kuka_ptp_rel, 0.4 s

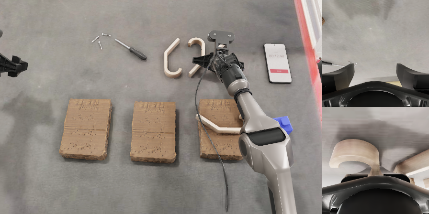R joints 12 155 -132 -17 35 24, 651 -198 16, 62 -1 -78, 3 100 1, 9. L joints 21 124 -110 -25 57 48, 526 418 162, 55 -18 -81, 30 95 -1, 85. Camera 15 -15 868, 47 0 -88, 1 -100 0

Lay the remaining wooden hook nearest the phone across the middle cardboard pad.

R: PTP_REL {A1 0.20, A2 -9.27, A3 2.43, A4 3.15, A5 4.51, A6 -4.65}
R: GRIP(0.0)
L: GRIP(85.8)
